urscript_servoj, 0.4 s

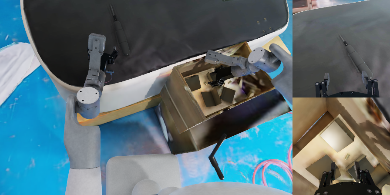R joints 50 49 -62 -80 2 40 57, 492 -273 792, 21 16 -96, 92 -35 14, 41. L joints 0 10 1 -100 -9 27 -6, 563 218 900, 95 -14 -29, -15 -99 1, 71. Camera 154 193 1486, 33 -19 -92, -8 -98 17
servoj([0.8653, 0.8572, -1.0886, -1.4014, 0.0433, 0.6993, 1.0007]) # right
rq_move(105) # right
servoj([0.0026, 0.1664, 0.0193, -1.7534, -0.1519, 0.4669, -0.1041]) # left
rq_move(0) # left

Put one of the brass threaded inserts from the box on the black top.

servoj([1.0139, 0.7231, -1.2677, -1.1911, -0.1272, 0.5006, 1.1667]) # right
rq_move(108) # right
